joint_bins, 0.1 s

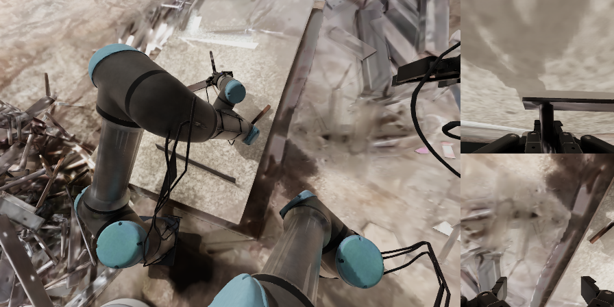R joints 44 -127 110 -95 -71 -41, 371 -372 423, 47 -2 -88, 2 100 -1, 88. L joints 51 -43 102 -184 -39 -49, 752 139 44, 77 38 -52, -45 89 -1, 18. Camera 60 -7 758, 37 6 -93, 6 -100 -5

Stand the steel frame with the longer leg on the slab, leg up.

128 128 128 128 128 128 255 128 128 128 128 128 127 0
